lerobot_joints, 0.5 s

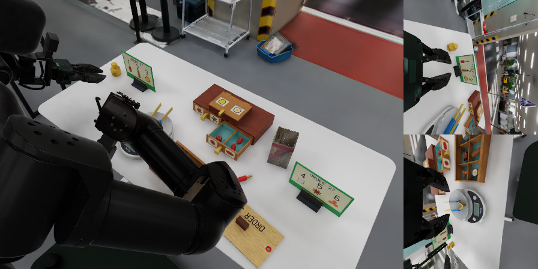R joints -45 -29 78 -119 78 -12 76, 380 65 103, 53 25 -81, -17 97 20, 70. L joints 34 49 17 -113 44 16 -11, 445 382 106, 84 -28 -47, -31 -95 0, 31. Camera 5 -475 805, 50 41 -76, 64 -77 0
{"right_j1.pos": -44.6, "right_j2.pos": -29.1, "right_j3.pos": 77.9, "right_j4.pos": -118.9, "right_j5.pos": 78.4, "right_j6.pos": -11.6, "right_j7.pos": 76.1, "right_grip.pos": 75, "left_j1.pos": 34.4, "left_j2.pos": 49.5, "left_j3.pos": 17.1, "left_j4.pos": -113.2, "left_j5.pos": 44.3, "left_j6.pos": 15.7, "left_j7.pos": -11.2, "left_grip.pos": 32}

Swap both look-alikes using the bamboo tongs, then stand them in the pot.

{"right_j1.pos": -47.4, "right_j2.pos": -20.1, "right_j3.pos": 82.0, "right_j4.pos": -114.5, "right_j5.pos": 81.9, "right_j6.pos": -16.8, "right_j7.pos": 86.6, "right_grip.pos": 76, "left_j1.pos": 34.4, "left_j2.pos": 49.5, "left_j3.pos": 17.1, "left_j4.pos": -113.2, "left_j5.pos": 44.3, "left_j6.pos": 15.7, "left_j7.pos": -11.2, "left_grip.pos": 32}
